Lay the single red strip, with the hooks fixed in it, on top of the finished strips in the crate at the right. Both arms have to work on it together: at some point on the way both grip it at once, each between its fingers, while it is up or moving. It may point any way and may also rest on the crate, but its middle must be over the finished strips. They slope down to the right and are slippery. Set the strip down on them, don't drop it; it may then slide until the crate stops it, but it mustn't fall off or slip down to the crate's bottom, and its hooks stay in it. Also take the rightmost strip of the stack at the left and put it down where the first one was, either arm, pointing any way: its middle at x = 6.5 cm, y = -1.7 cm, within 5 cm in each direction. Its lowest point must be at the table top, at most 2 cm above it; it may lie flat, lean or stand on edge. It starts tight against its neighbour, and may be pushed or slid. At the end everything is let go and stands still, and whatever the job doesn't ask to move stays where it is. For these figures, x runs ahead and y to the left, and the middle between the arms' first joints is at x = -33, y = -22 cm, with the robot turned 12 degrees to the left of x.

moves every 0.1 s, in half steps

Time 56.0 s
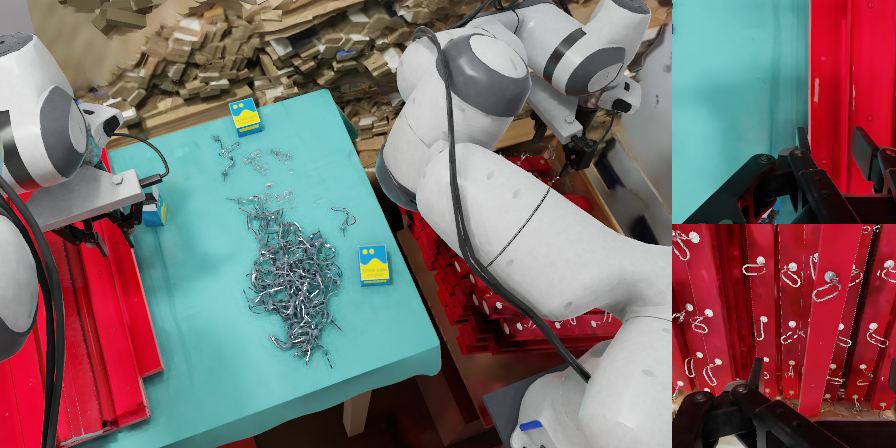C562 R601772423489598481461513591088e532654361 L418727359512596475406503466037e429588284

R501502503 L455510575509502510508
R501502503 L453512579509502510508
R501502503 L451510593511502510507
R501502503 L458510572509502510500
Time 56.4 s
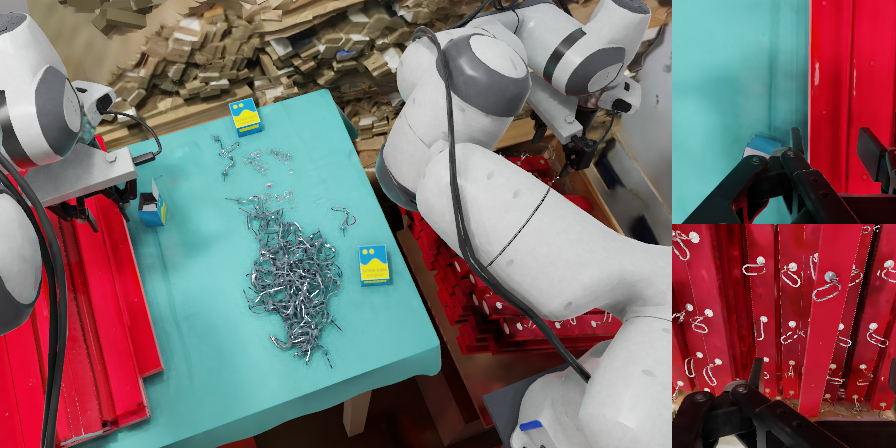C562 R601772423489598481461513591088e532654361 L414727370510597480406503465045e428592289

R501502503 L456510576509502510507
R501502503 L453510581511502510508
R501502503 L448508594513502511507
R501502503 L455508573509502510500
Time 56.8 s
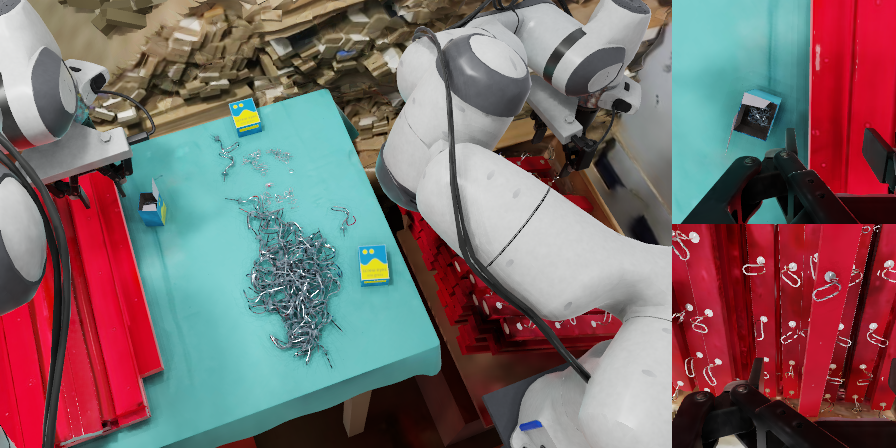C562 R601772423489598481461513591088e532654361 L410728380509598484406503465052e426595294

R501502503 L454512577509502512508
R501502503 L452514583511502512508
R501502503 L450514595512502513506
R501502503 L457512574509502510500
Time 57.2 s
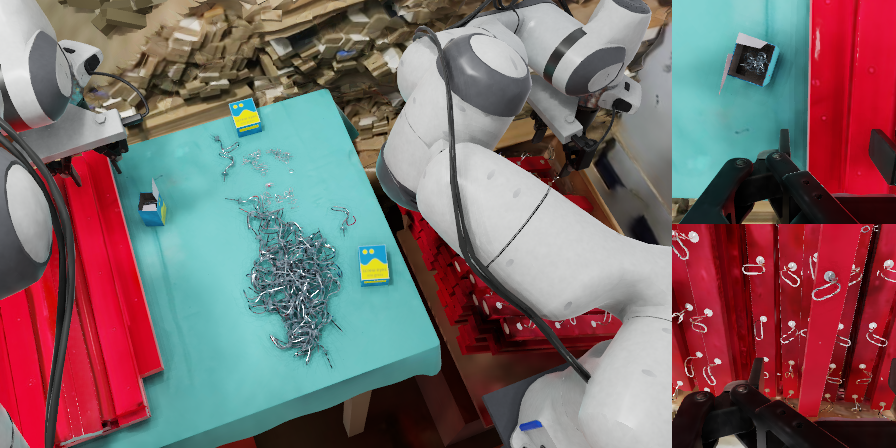C562 R601772424489598481461513591088e532654361 L406729391507599489406503465060e424600299

L458514578507502509500
L457516580504502508500
L454514582503502510500
L457514574501502509500
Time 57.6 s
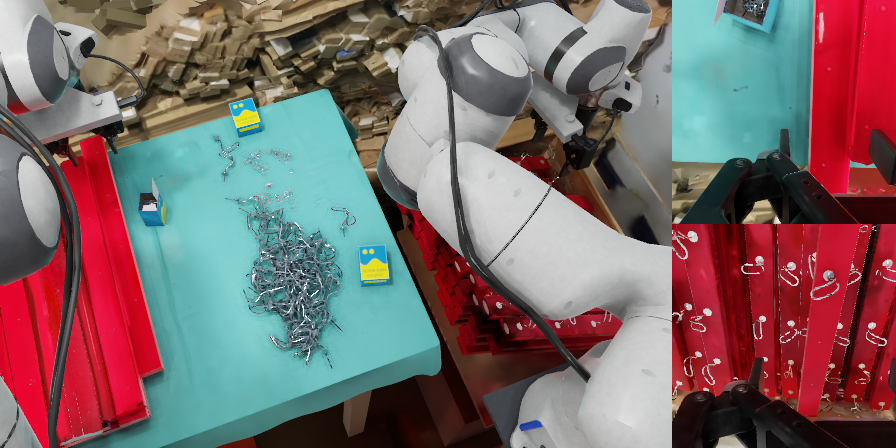C562 R602772424489598481461513591088e532654361 L403730401506599492406503465060e423606304

L461514563499502508500
L464512553497504508500
L468510544497504508500
L470508538497504508500
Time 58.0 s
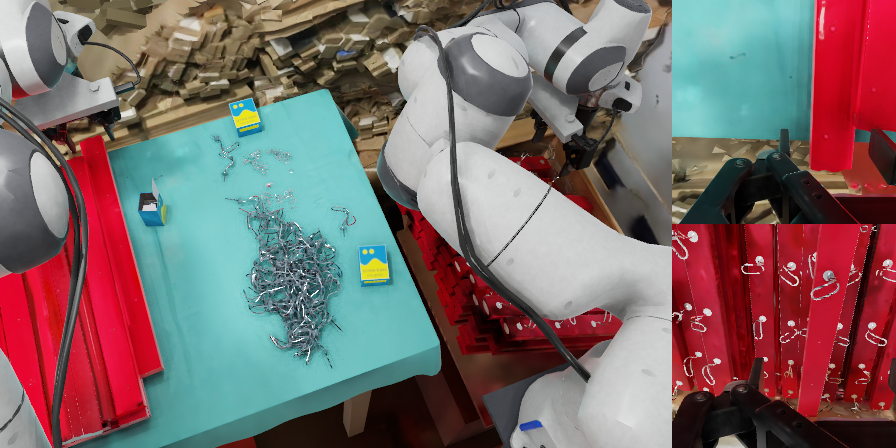C562 R602772424489598481461513591088e532654361 L400732408507599492406503465060e421612309

L472506532499504508500
L473504529499504508500
L474504525499504508500
L474502525497504508500
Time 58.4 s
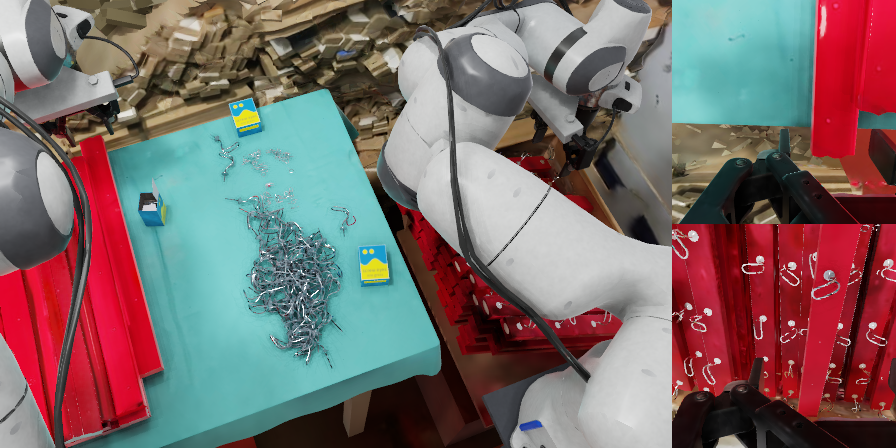C562 R602772424489598481460513591088e532654361 L399733412507599492407504465060e421616311

L476502521497504508500
L477502517499504508500
L479502512499504508500
L481500506499504508500
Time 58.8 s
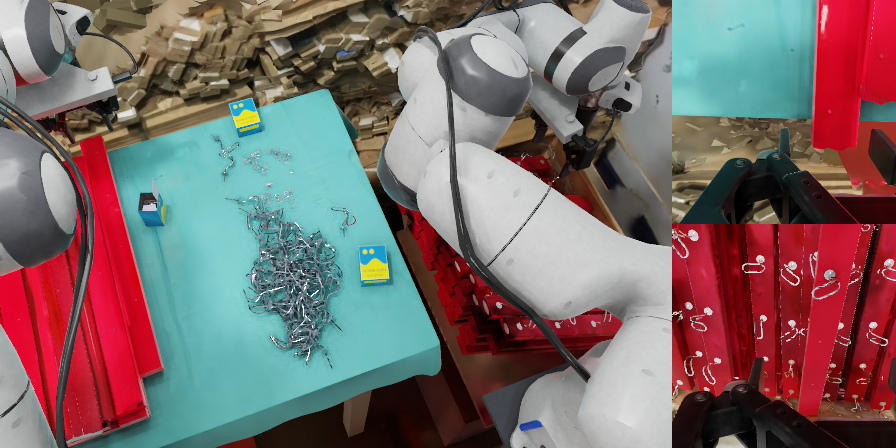C562 R602772424489598481460513591088e532654361 L398733413507599492407504465060e420618312

L482498504499504508500
L482498504499504508500
L486498504497504508500
L491498501
